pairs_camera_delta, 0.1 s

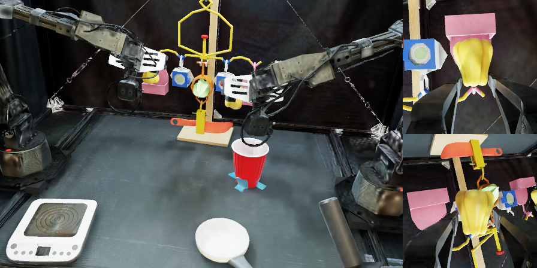R 90 -97 975, -32 14 94, -95 -8 -31, 42. L -147 -194 1073, 16 7 98, -97 -14 17, 32. Camera 618, 4 -88 -47

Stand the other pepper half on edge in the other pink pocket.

R: position x=+18 y=-17 z=+17 rotation rx=+2.1 ry=+12.4 rz=+0.4 grip=-42 | L: position x=+0 y=+0 z=+0 rotation rx=+0.0 ry=+0.0 rz=+0.0 grip=-32
